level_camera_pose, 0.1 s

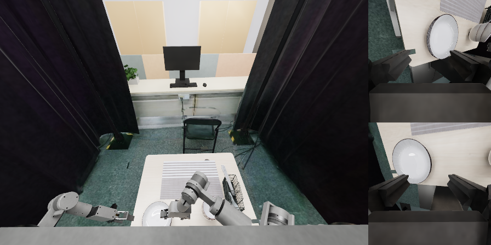R -61 833 157, -22 97 0, 97 22 1, 74. L -317 865 152, 55 84 0, 84 -55 1, 74. Base. Camera 1003, 0 67 74, 100 1 0
R485708289478597500597522501074 L421716288555584500584445501074 B500500500

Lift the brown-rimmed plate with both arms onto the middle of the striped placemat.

R485708289477597500597523501074 B510500500
